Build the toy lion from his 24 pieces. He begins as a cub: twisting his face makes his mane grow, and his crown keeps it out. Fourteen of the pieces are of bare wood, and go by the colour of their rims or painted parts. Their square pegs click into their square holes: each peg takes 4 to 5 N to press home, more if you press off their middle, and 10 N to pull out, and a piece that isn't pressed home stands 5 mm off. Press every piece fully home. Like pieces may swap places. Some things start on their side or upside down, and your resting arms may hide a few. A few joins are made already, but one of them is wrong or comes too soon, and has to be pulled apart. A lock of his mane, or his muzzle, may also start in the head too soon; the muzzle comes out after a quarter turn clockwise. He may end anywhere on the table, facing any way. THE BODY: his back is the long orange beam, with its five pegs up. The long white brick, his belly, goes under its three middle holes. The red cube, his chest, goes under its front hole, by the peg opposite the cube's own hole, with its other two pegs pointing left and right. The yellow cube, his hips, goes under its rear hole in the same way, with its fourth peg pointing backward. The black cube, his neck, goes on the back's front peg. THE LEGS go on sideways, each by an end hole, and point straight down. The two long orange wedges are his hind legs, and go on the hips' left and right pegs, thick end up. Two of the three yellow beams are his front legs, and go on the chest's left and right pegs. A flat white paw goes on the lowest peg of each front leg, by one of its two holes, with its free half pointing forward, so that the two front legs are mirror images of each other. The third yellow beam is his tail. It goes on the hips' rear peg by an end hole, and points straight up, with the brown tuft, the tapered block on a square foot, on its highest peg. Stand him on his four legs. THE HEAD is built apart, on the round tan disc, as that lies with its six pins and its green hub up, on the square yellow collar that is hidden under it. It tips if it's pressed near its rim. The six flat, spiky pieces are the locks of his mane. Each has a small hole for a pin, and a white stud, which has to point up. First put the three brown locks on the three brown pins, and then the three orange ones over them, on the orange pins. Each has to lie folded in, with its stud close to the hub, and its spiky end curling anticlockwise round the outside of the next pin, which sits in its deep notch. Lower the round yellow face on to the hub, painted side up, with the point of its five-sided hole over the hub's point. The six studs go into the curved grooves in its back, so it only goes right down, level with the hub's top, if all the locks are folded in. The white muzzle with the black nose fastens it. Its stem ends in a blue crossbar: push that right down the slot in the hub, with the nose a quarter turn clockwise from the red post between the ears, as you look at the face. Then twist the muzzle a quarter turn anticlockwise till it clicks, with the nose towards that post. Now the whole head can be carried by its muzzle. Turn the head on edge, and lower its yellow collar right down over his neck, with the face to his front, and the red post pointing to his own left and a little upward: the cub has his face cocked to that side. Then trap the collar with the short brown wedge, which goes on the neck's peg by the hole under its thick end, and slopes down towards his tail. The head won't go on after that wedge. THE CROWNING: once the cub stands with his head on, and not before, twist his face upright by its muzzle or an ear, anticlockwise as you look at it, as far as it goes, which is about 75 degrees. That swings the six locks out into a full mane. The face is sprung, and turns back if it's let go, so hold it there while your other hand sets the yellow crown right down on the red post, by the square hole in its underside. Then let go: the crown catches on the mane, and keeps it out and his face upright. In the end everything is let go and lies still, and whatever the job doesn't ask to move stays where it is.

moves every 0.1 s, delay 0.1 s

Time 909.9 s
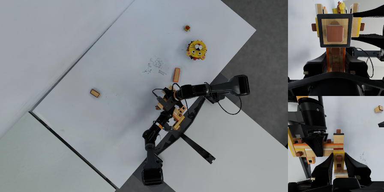C587 R532799257469594489431485570031 L545803251563535570533407517031

R499498500 L498504500
R499498500 L498504500
R499498500 L498504500
R499498500 L498504500
R499498500 L498503500
L498503500
L498503500
L499502500
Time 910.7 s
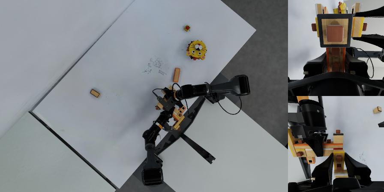C587 R532798257468594489431484570031 L545804251562536570533407518031

L499502500
L499502500
L498502500
L499502500
R500501499 L499502500
R499503499500500499490 L499502500
R499504499 L499502500
R499505500 L499502500
R499505500500499498490
R499506500
R500507499500499497490
R500508499500499497490
R500507500
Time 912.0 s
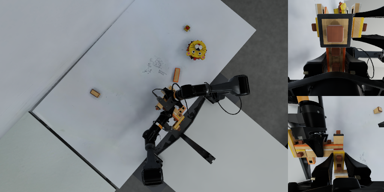C587 R531799256468594489431485571031 L545804251562536570533407519031

R500506500
R500505500
R500505500
R500505500
R500505500
R500505500
R500504501
R500503501
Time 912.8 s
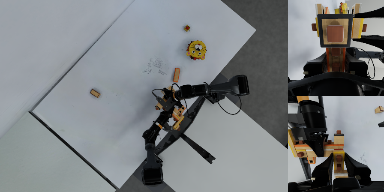C587 R531800256469594488430486570031 L545805251562537569533408519031

R500502500 L500498499
L500497499
L500497499
L501497500
L501497500
L501497499
L501497499
L501497500
L501497500
L501496500
R501498501 L501496500
R501496501500501501490 L501497500
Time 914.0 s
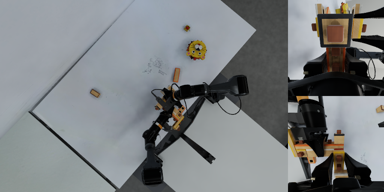C587 R531800256470595488430487570031 L544805251562537569533408520031

R501494501500501502490 L501497500
R501492501500501503490 L501497500
R501491501500500503490 L501496500
R501490502500500504490 L501497500
R501491502500501504490 L500497500
R501492501500501503490 L500498500
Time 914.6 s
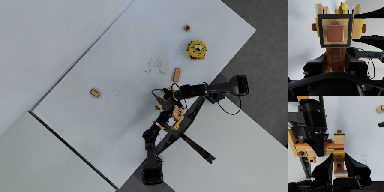C587 R532800256470595488430486570031 L545805251562537569533408520031

R500493501
R500494501
R500494501
R500494502
R500494502
R500494502
R500494501
R500494501
R500494501
R500494502
R500494502
R500494501
R500495501
R500495501
R500495501
R500495501
R500495501
R500496501
R500497501
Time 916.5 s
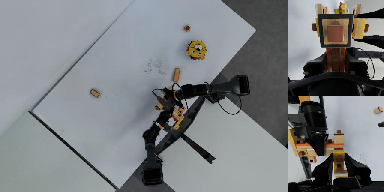C587 R532798256468594488430486570031 L545805251562536570533407519031

R499499500
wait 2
R499501502
R499502503
R498502503500501500490
R498503503
R498503502
R498503501
R498502501
